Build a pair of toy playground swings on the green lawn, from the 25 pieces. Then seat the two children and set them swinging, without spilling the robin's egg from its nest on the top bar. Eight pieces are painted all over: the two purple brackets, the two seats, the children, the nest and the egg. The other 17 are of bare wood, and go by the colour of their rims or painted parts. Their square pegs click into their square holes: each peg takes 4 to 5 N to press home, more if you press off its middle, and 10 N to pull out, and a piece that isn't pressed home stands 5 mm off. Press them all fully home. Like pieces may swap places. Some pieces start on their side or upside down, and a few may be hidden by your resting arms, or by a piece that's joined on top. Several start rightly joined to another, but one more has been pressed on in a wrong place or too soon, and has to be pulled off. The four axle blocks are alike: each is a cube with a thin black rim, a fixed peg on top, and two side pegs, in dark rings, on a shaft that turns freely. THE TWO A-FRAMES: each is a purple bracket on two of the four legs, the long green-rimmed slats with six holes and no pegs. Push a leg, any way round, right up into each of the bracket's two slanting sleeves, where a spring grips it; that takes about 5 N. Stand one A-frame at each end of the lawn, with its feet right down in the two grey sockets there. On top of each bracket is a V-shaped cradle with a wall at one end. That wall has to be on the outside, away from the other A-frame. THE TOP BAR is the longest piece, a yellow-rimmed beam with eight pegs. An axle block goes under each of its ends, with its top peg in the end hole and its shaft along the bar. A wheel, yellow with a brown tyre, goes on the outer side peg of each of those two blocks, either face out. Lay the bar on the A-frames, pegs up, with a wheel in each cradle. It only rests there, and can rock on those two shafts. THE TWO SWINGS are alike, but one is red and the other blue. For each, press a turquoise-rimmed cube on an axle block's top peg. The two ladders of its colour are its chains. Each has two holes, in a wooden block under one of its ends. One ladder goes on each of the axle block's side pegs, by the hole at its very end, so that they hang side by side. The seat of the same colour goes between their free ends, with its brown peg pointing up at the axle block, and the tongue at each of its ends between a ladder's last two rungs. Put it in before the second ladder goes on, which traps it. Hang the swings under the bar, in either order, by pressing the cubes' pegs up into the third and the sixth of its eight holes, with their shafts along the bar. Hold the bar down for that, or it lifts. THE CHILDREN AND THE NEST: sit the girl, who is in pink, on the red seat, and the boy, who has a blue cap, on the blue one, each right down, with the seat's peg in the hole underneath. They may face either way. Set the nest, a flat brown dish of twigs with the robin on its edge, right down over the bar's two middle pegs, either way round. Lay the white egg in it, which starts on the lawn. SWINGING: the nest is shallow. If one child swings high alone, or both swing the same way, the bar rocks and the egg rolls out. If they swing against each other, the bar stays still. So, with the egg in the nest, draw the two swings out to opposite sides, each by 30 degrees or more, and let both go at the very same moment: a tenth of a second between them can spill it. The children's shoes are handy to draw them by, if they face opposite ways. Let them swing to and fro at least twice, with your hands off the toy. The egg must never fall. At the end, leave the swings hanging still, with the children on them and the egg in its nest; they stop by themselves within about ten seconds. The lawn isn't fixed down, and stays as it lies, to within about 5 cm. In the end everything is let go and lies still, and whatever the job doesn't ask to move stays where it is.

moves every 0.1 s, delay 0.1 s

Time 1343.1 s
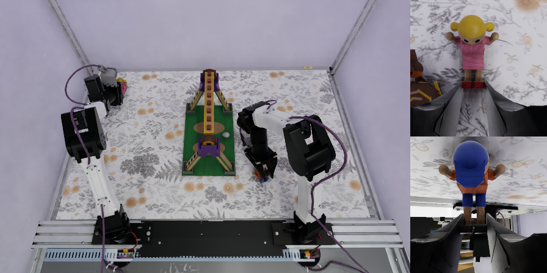C560 R553726335518588456593500537028 L398733439511550586599501487027

R500499499500500501473 L500500500500500500473
R500499500500500501473 L500500500500500500473
R500492499 L500493500
R499485499 L500486500
R500473499501499502490 L499473499500501499490
R501461500502499503490 L497460498500502499490
R499457505506496509490 L505453491503510497490
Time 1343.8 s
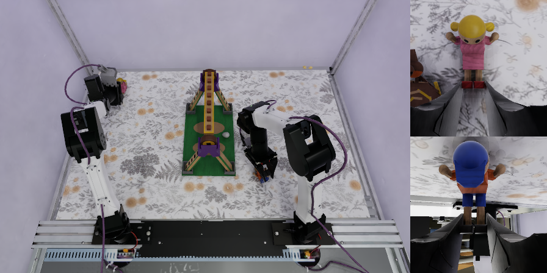C560 R553723335518588456593500538028 L398733439511552585599500487027

R497458508510494515490 L515447485506518496490
R496467511511491519490 L525447475508524495490
R495474514511490520490 L530453467510526495490
R495483513508492517490 L527467468507522496490
R493488518509493518490 L531478466506522496490
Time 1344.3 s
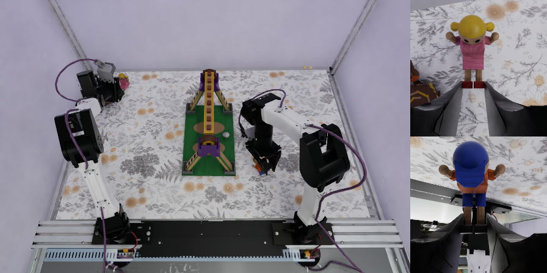C560 R552714338508594468589508546028 L405721433530547583595495469027

R491490522511493519490 L532482466507522496490
R490490523512493519490 L530483465507521496490
R489490525513493519490 L533478465509522496490
R489491526514492519490 L534474467512522497490
R488493528514492520490 L536474464512522497490
